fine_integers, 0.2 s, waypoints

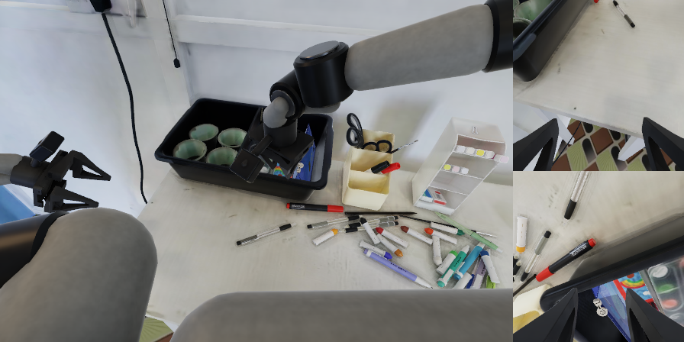R 427 9 141, 7 -9 -99, 68 73 -2, 38. L 406 391 106, 4 -86 -50, -100 -5 -1, 69. Base. Camera 63 61 512, 69 0 -72, -1 -100 -1
42697,932,14074,11068,28301,-855,3843,40562,39108,10624,16278,-15589,9420,6878,0,0,0

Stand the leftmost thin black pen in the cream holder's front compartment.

38807,4167,13700,14334,26178,-1345,3905,40546,39099,10614,16274,-15593,9392,6974,0,0,5
